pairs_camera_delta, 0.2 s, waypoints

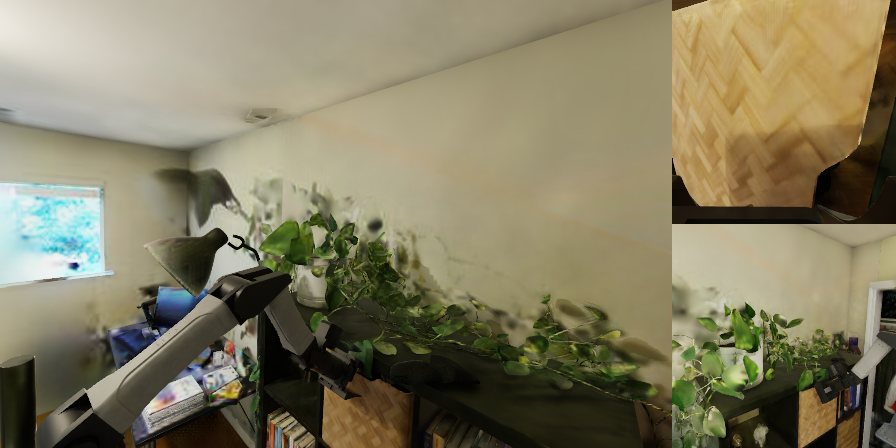R 76 462 774, 52 61 59, 47 -79 40, 53. Camera 417, 4 -100 -6

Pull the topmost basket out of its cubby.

position x=-1 y=+8 z=+0 rotation rx=+0.5 ry=-0.9 rz=-0.3 grip=+1
